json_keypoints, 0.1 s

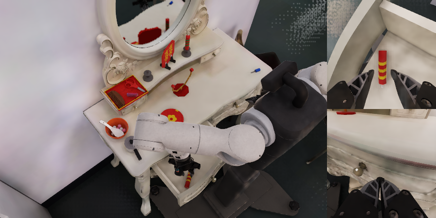R 229 -280 73, 79 29 -54, 34 -94 0, 0. L 136 258 71, -30 1 -95, 81 53 -25, 36. Camera -124 614 1357, 41 -33 -85, -63 -77 0
{"right": {"points": [133.6, -315.2, 137.8, 225.3, -271.1, 73.4, 232.1, -289.9, 73.4]}, "left": {"points": [172.1, 256.7, 185.3, 158.9, 272.7, 63.8, 113.6, 242.9, 77.7]}}

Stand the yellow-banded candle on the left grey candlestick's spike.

{"right": {"points": [133.5, -315.1, 137.7, 225.3, -271.2, 73.4, 232.1, -290.0, 73.4]}, "left": {"points": [170.0, 256.8, 177.9, 156.9, 272.6, 56.5, 111.9, 243.2, 70.1]}}
